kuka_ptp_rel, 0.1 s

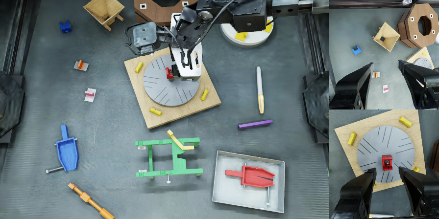R joints -13 12 10 6 54 -20, 76 -30 105, -2 25 -97, 99 10 0, 41. L joints 49 -28 35 -4 51 -36, 226 256 217, 36 -38 -85, -13 -92 36, 46. Camera -247 -8 722, 33 1 -94, 0 -100 0

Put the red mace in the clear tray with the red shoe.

R: PTP_REL {A1 0.10, A2 0.88, A3 0.30, A4 -0.05, A5 -1.07, A6 -0.12}
R: GRIP(41.6)
L: PTP_REL {A1 1.82, A2 2.51, A3 -2.25, A4 -1.44, A5 3.65, A6 0.20}
L: GRIP(46.1)
